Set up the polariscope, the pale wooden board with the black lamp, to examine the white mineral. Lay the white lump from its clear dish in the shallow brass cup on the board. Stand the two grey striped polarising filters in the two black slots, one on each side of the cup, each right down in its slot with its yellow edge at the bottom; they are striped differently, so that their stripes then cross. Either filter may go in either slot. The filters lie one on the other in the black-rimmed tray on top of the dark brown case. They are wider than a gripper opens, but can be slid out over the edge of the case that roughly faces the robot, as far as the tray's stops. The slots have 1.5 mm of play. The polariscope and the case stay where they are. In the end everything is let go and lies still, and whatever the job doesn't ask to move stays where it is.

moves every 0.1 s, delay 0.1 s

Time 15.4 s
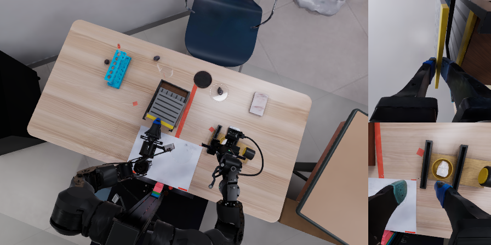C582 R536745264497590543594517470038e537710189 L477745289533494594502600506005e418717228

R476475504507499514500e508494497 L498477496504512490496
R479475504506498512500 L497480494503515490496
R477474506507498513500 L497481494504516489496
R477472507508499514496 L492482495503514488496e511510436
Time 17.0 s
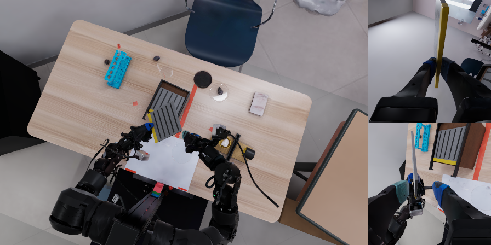C582 R502710270443552564562578491032e532713192 L476723279578457545549587498005e415718214

R495491503503500504500e488506505 L497493501503502498496e512503497
R495493502502500504500 L496493503502501497496
R495494501502500503500 L497495502502501498496
R495494501502500504500 L498494502503502498496
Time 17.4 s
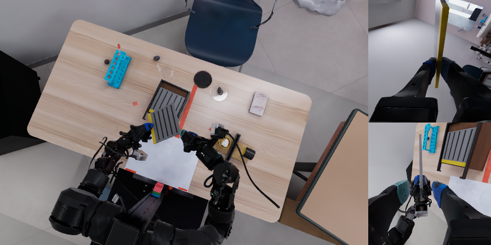C582 R500707271441547565558582493031e529714193 L476722278580454540551586495005e417719214

R495494501502500504500 L497494502502502498496
R497496501 L498496503e506502500
R499498500 L498497502e506501498
L498497503502498499496
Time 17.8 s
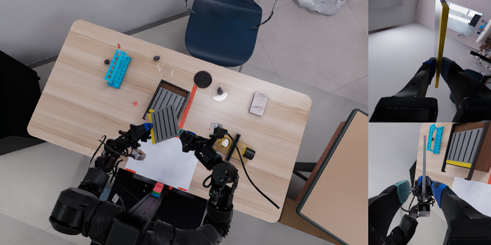C582 R499705272439544566555583495031e528715194 L476721278580453537553585494005e418719215

L498498502
L499498503
L499497503
L499497502
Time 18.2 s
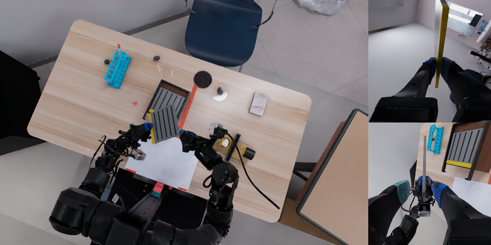C582 R499705272439544566555583495031e527715194 L476721278580452536553585494005e419719215

L499498501
hold
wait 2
R493505506
R488510511
